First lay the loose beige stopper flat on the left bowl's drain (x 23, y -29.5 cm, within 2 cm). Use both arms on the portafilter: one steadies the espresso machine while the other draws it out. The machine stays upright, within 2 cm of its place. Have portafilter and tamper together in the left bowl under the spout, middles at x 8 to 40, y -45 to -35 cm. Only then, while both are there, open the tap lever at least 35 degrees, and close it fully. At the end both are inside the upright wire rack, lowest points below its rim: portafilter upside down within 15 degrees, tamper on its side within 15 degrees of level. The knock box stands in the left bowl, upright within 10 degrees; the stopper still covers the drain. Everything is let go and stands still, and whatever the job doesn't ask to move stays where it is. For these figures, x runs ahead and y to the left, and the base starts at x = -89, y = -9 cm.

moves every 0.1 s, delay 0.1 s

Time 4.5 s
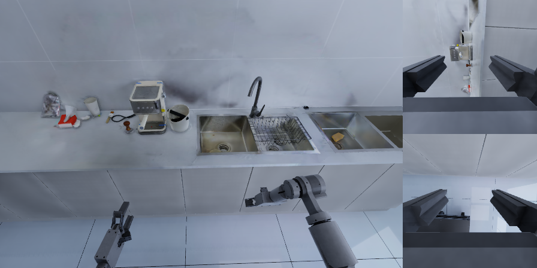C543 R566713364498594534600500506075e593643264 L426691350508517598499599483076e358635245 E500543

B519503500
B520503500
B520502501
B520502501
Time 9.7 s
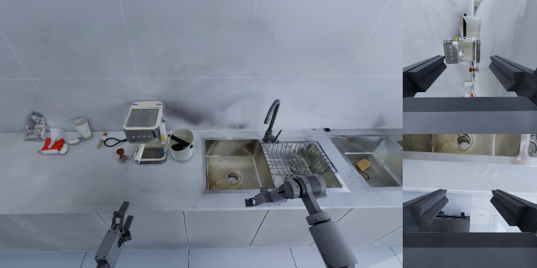C542 R567713360497594534600500507075e595642260 L427691344507517598499599483076e360635239 E500543

B520503501
B520503501
B520503501
B519503500
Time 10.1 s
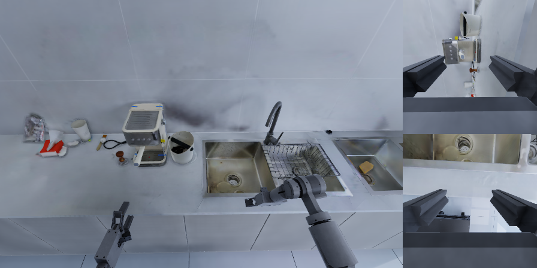C543 R567712359497594534600500507075e595641260 L427690344507517598499599483076e360634239 E500543

B519502500
B519502501
B519502501
B520503501
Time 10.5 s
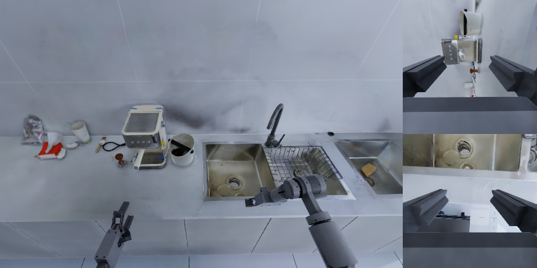C543 R569714362497594534600500507075e598644262 L429693347507517598499599483076e362637242 E500543

B520503501
B520503500
B520503500
B520503501
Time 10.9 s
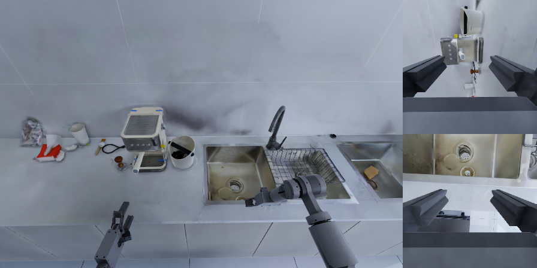C543 R569712363497594534600500507075e597642263 L429691348507517598499599483076e361635243 E500543

B519502501
B519502501
B519502501
B519503500
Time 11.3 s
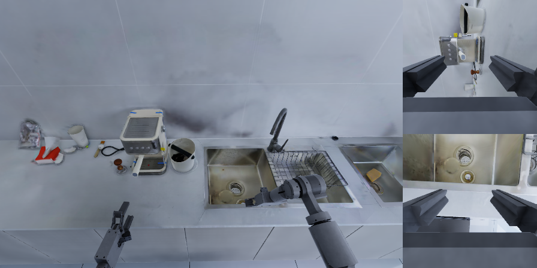C543 R567712360497594534600500507075e595642260 L427690345507517598499599483076e360635240 E500543

B520503501
B520503501
B520503501
B520502501
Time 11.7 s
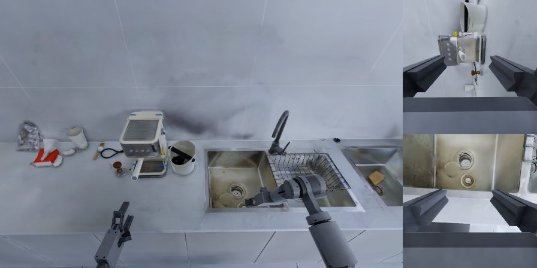C543 R564712357498594534600500505075e591642257 L424691344509517598498599483076e355635240 E500543

B520502500
B519502501
B519503501
B519503500
